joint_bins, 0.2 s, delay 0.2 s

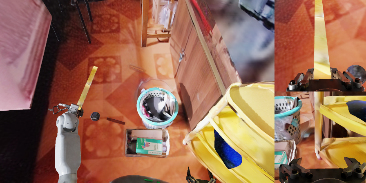R joints -111 75 29 124 10 -16 1, 307 -210 242, 82 13 -56, 15 -99 -1, 97. L joints 58 -71 -55 -79 25 41 30, 501 565 168, 57 29 -77, 5 -95 -32, 33. Camera 108 66 1246, 49 12 -86, 24 -97 0

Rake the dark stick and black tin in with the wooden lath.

128 128 128 128 128 128 128 255 126 117 110 137 118 118 115 0
